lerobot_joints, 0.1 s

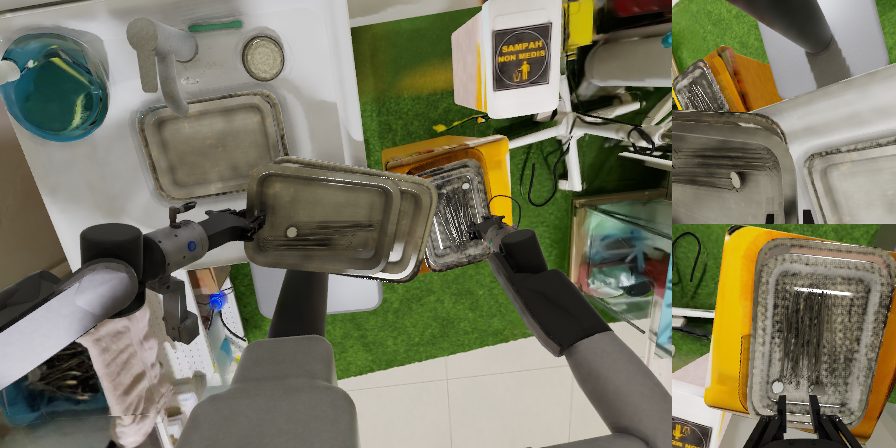R joints 67 84 -125 -97 -99 -40 3, 172 -454 -141, -9 -2 -100, -29 96 0, 21. L joints -114 34 126 -108 7 -36 -36, 320 19 122, -9 -37 -93, 24 89 -38, 27. Camera 508 -149 747, -33 4 -94, -10 -99 -1
{"right_j1.pos": 67.5, "right_j2.pos": 84.2, "right_j3.pos": -125.2, "right_j4.pos": -97.4, "right_j5.pos": -98.6, "right_j6.pos": -40.5, "right_j7.pos": 3.4, "right_grip.pos": 30, "left_j1.pos": -114.0, "left_j2.pos": 34.0, "left_j3.pos": 126.1, "left_j4.pos": -108.4, "left_j5.pos": 7.4, "left_j6.pos": -35.7, "left_j7.pos": -35.5, "left_grip.pos": 39}

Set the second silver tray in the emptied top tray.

{"right_j1.pos": 67.5, "right_j2.pos": 84.2, "right_j3.pos": -125.2, "right_j4.pos": -97.4, "right_j5.pos": -98.6, "right_j6.pos": -40.5, "right_j7.pos": 3.4, "right_grip.pos": 29, "left_j1.pos": -105.2, "left_j2.pos": 43.3, "left_j3.pos": 123.3, "left_j4.pos": -106.5, "left_j5.pos": 18.0, "left_j6.pos": -40.6, "left_j7.pos": -21.6, "left_grip.pos": 39}
